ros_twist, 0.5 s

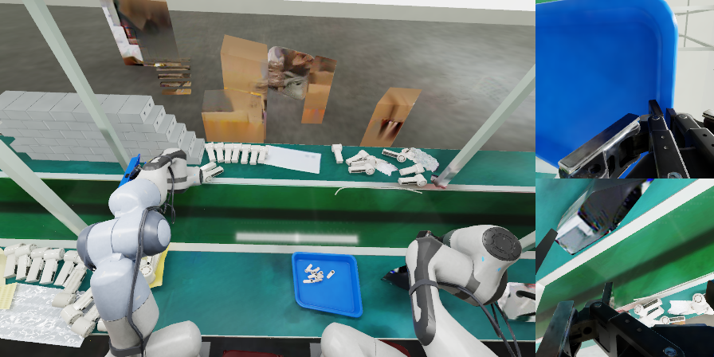R 299 -581 399, 39 -27 -88, 58 82 1, 88. L 664 617 302, 7 99 -13, -2 13 99, 7. Camera -69 10 1149, 66 -2 -75, 1 -100 3

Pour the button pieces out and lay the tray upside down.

right_twist: {linear: {x: 0.000, y: 0.000, z: 0.000}, angular: {x: 0.00, y: 0.00, z: 0.00}}
right_gripper: {position: 0.088}
left_twist: {linear: {x: 0.001, y: -0.095, z: -0.063}, angular: {x: -0.08, y: 0.00, z: 0.00}}
left_gripper: {position: 0.021}
